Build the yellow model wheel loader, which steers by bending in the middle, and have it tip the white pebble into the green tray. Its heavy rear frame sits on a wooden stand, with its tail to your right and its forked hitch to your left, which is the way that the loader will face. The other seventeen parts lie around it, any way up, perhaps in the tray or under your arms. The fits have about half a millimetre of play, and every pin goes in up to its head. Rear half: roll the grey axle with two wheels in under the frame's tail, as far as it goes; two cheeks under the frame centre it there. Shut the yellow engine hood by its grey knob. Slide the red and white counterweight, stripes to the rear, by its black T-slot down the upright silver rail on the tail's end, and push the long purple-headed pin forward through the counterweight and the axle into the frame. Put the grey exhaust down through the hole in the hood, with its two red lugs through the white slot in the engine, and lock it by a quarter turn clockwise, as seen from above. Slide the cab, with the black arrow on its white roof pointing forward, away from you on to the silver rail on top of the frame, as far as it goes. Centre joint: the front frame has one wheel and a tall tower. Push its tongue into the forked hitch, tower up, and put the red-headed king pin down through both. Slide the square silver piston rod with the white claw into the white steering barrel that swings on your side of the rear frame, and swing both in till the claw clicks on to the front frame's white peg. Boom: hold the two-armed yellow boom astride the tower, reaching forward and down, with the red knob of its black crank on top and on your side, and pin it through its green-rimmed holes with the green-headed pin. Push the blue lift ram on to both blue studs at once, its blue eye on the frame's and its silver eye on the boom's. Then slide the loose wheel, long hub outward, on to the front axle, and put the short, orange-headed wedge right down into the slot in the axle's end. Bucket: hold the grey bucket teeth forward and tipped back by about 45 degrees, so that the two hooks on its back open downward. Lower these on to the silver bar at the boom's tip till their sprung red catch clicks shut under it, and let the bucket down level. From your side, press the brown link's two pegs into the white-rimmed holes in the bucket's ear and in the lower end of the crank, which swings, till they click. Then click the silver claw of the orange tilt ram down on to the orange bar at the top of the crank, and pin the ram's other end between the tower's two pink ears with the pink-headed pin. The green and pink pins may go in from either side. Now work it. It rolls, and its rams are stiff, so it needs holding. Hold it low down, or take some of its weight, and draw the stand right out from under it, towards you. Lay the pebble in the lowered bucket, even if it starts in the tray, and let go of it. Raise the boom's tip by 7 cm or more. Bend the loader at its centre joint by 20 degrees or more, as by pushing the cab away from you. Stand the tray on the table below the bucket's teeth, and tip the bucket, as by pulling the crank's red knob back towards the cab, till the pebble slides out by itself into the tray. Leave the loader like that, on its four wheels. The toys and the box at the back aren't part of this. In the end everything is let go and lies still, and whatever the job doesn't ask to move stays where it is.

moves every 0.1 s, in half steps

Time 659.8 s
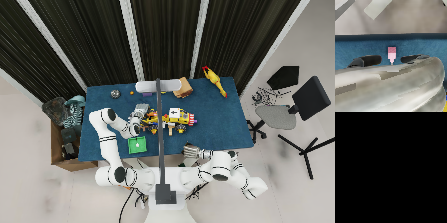C563 R536830345498592539400501494035e603761274 L468805398540592497496505600013e430699346

hold
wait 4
L502498498500500496492
L504494498501500492492
L504494500501500492492
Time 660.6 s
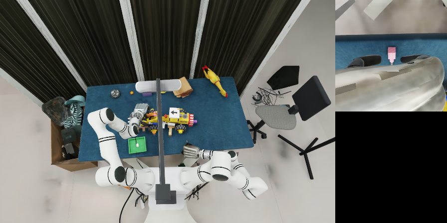C563 R536830345498592539400501494035e603761274 L468804398543590498496505600013e428699346

L504494500501502492492
L502494498501502492492
L504494498501500492492
L504498500
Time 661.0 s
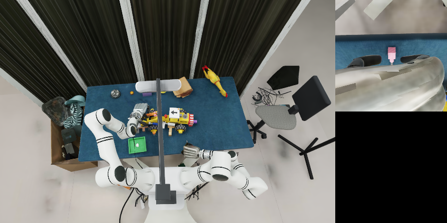C563 R536830345498592539400501494035e603761274 L468803398548588498496505600013e425700345

L502498500
hold
hold
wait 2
R500504504
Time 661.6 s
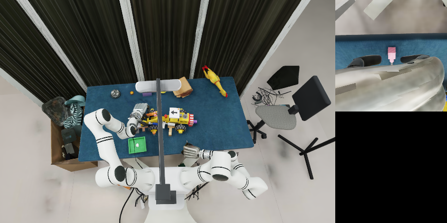C563 R536830345498592539400501494035e603761275 L468803398548588498496504600013e424700345

R499510508
R497512508
R497510508
R497510508
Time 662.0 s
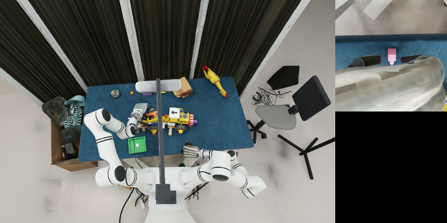C563 R536833347498592539400501494035e602763276 L468803398548588498496504600013e424700345

R498508506
R498508506
R500510506502500500500
R499510508
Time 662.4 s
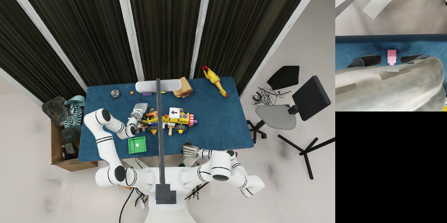C563 R536835348499592540400501494035e601764277 L468803398548588498496504600013e424700345

R497512508
R498506506
R498506502
R500508502
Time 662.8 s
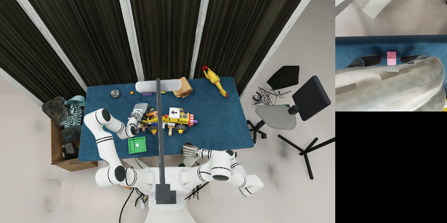C563 R536837349499592540400501494035e601766278 L468803398548588498496504600013e424700345

R500510502
R498508502
R500500500
R500500500
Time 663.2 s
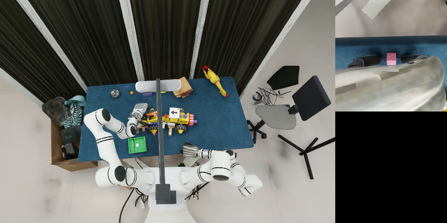C563 R535838349498592540400501494035e600766279 L468803398548588498496504600013e424700345

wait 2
R500500500500500500491
R500500500500500500491
R500500500500500500487
R500502500500500500491
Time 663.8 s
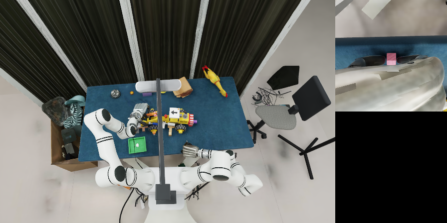C563 R535838349498592540400501494019e600766279 L468803398548588498496504600013e424700345

R500502500500500500482
R500502500500500500485
R500500500500500500490
R500500500500500500490
R500500500500500500490
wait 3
R483460507
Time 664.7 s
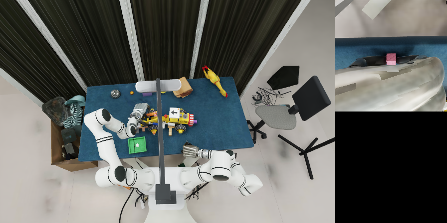C563 R535836349498592539400501494015e601766279 L468803398548588498496504600013e424700345

R469420513
R452412524506498500490
R441422531508498499490
R431428536508498499490
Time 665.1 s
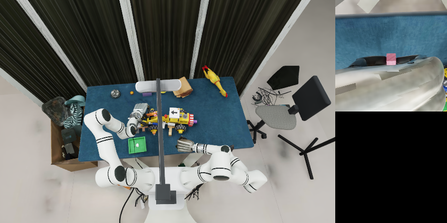C563 R524819354497592540400500494015e605762285 L468803398548588498496504600013e424700345

R426432540510498499490
R422438542510496499490e503500589
R418440543510496499490e492502600
R426450542512496499490
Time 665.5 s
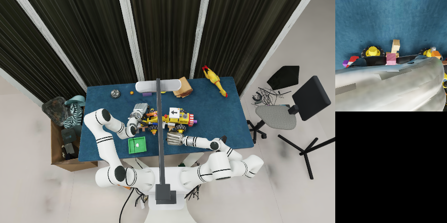C563 R508807362497591542400500494015e605761302 L468803398548588498496504600013e424700345

R435460537514494499490
R443468531510496499490
R466478521508498501490
R464484521506498500490
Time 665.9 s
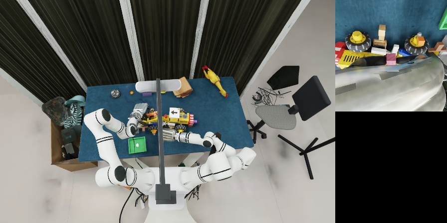C563 R498802367496588547400500492015e599765312 L468803398548588498496504600013e424700345

R450488526502500500490
R444482527506498500490
R462488519506498499490
R472500520
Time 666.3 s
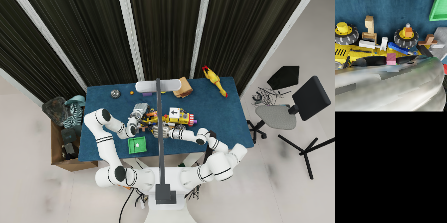C563 R488800371495587549400500491015e591768319 L468803398548588498496504600013e424700345

R476508522
R480508520
R483502517502500502490e494490524
R485502511e498486524
